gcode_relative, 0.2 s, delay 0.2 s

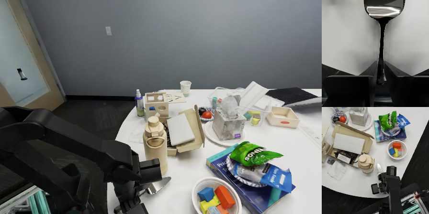R 127 -54 36, 1 14 -99, -22 -97 -14, 9. Camera 38 -328 573, 59 61 -52, 70 -71 -4

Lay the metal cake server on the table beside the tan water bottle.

G91 G1 X-0.1 Y0.2 Z-3.6 A0.1 B0.2 C0.0 S0.0
